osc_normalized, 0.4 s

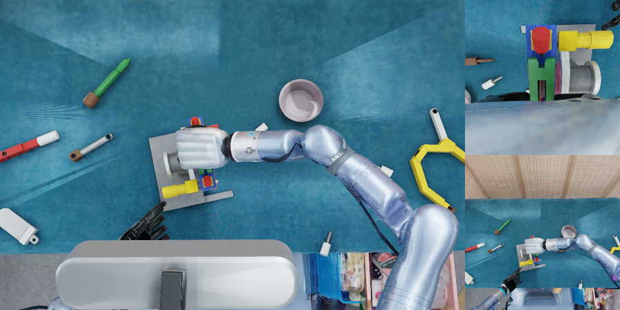R 400 36 189, 0 0 -100, -21 98 0, 27, tips -16 94 115, -33 112 141, -35 76 91, -47 74 74, -61 70 60. L 286 129 112, 88 -42 19, 22 1 -98, 44, tips 11 91 125, 30 123 148, 31 83 91, 43 84 73, 56 79 58. Camera 235 -33 1152, 16 0 -99, 1 -100 0

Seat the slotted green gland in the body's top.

[0.000, 0.000, -0.007, 0.012, 0.000, 0.000, 0.00, -0.014, -0.023, 0.040, -0.005, 0.067, 0.020, 0.000, 0.000, 0.000, 0.000, 0.000, 0.000, 0.000, 0.000, 0.000, 0.000, 0.000, 0.000, 0.000, 0.000, 0.000, 0.01, 0.000, 0.000, 0.000, 0.000, 0.000, 0.000, 0.000, 0.000, 0.000, 0.000, 0.000, 0.000, 0.000, 0.000, 0.000]
